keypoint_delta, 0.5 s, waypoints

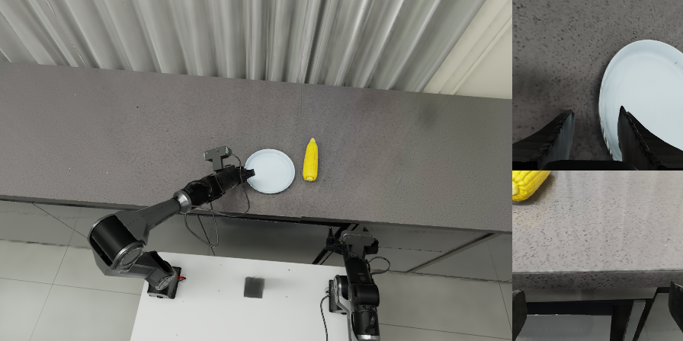R 288 900 291, 6 42 91, 100 -1 -6, 97. L -40 868 471, 33 73 60, 91 -40 -1, 31. Camera 914, 1 87 49, 100 -1 0

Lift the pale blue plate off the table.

L514527526497501500506498500
